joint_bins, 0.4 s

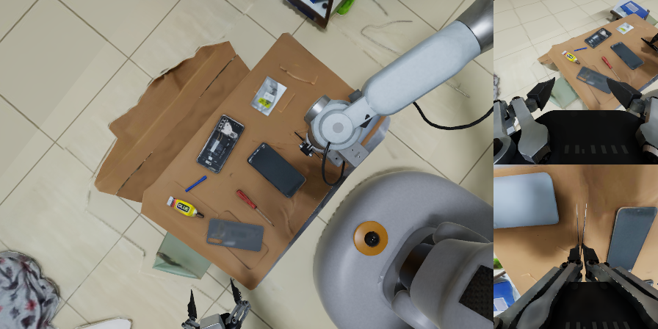R joints 21 51 -77 102 -20 13 -68, 393 -121 39, -1 0 -100, 16 99 0, 7. L joints 111 -18 -62 -117 -56 25 22, 417 306 162, 57 -45 -68, -61 -79 0, 92. Camera 476 66 966, 3 -5 -100, -83 -55 0

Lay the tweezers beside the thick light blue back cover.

125 132 125 128 124 125 131 0 128 128 128 128 128 128 128 255
